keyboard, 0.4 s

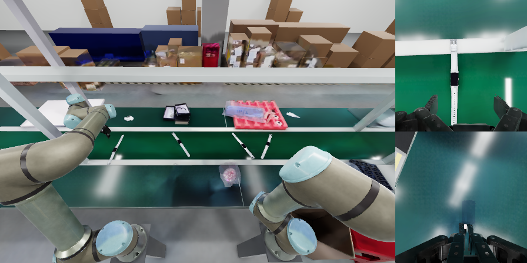R 560 925 382, 0 100 0, -41 0 91, 6. L -638 784 645, 0 100 0, -100 0 4, 87. Camera 940, 1 75 66, 100 -1 0

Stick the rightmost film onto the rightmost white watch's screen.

R> a1 r16 w16 e15 x6
